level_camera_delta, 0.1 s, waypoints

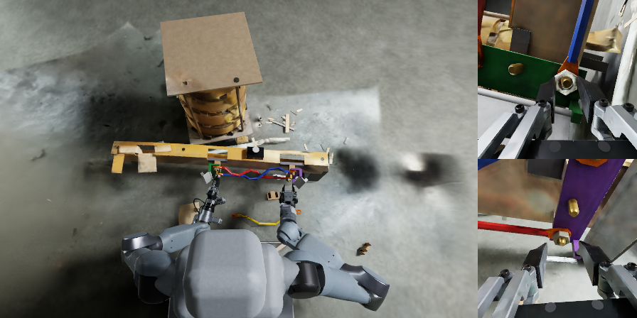R 278 1286 343, 17 49 86, 97 -26 -4, 39. L -102 1323 399, 27 -8 96, 26 96 1, 25. Camera 1546, 1 93 36, 100 -1 0

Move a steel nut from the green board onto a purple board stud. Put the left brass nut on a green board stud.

R497505493499500500501 L500500500500500500515
